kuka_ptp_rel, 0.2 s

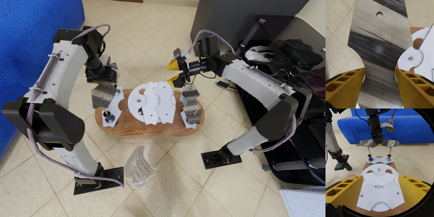R joints 17 96 85 -34 -55 -38, 358 -53 444, 14 91 -39, 99 -15 0, 75. L joints -11 110 116 -82 -2 -4, 403 243 380, 25 0 -97, -11 -99 -3, 61. Camera -31 75 835, 48 -15 -86, -17 -98 8

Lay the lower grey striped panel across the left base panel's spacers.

R: GRIP(76.1)
L: PTP_REL {A1 1.30, A2 -0.36, A3 -1.82, A4 1.33, A5 0.60, A6 1.09}
L: GRIP(19.6)
